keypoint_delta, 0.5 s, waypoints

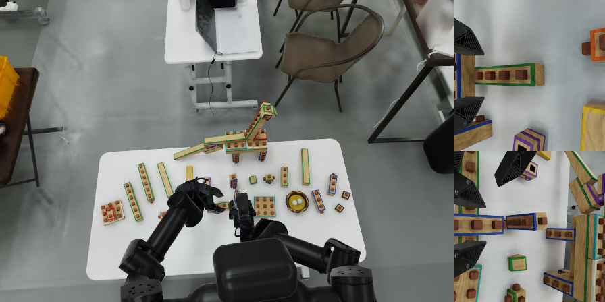R 34 1379 441, -10 71 70, 99 0 14, 46. L -42 1389 440, 50 87 7, -13 0 99, 57. Camera 1464, -1 89 45, 100 1 0

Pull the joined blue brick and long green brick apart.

R500499502494500501503500502 L522554503498501505503500496
